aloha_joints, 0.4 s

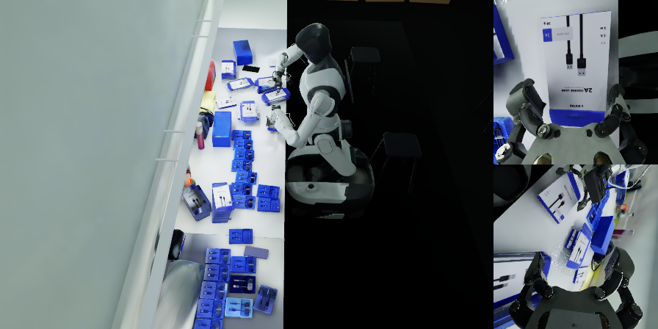R joints -38 6 13 -108 -116 -4 -48, 301 -282 182, 20 80 -57, 46 44 77, 120. L joints 51 -68 -18 -95 65 -29 -47, 285 -69 25, 3 -55 -83, -99 9 -10, 118. Camera 324 2261 2208, 5 -66 -75, -100 -7 -1
[0.884, -1.192, -0.314, -1.653, 1.127, -0.499, -0.812, 0.98, -0.661, 0.108, 0.220, -1.891, -2.018, -0.065, -0.838, 0.99]

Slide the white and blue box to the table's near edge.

[0.879, -1.243, -0.306, -1.629, 1.132, -0.481, -0.833, 0.95, -0.661, 0.108, 0.220, -1.891, -2.018, -0.065, -0.838, 1.00]
